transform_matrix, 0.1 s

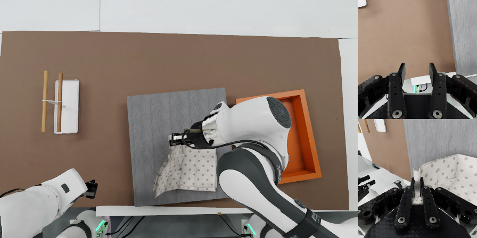R 410 7 247, -20 61 -76, 0 -78 -63, 12. L 279 292 239, 0 0 -100, -16 -99 0, 44. Camera 433 -1 884, 9 -1 -100, 1 -100 1
right matrix: 0.979 0.000 -0.204 0.410 0.127 -0.780 0.613 0.007 -0.159 -0.626 -0.764 0.247; gripper: 0.012
left matrix: 0.988 -0.157 -0.001 0.279 -0.157 -0.988 0.000 0.292 -0.002 0.000 -1.000 0.239; gripper: 0.044

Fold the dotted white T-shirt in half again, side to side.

right matrix: 0.967 0.012 -0.253 0.394 0.210 -0.599 0.772 -0.036 -0.142 -0.800 -0.582 0.259; gripper: 0.000
left matrix: 0.988 -0.157 -0.001 0.279 -0.157 -0.988 0.000 0.292 -0.001 0.000 -1.000 0.239
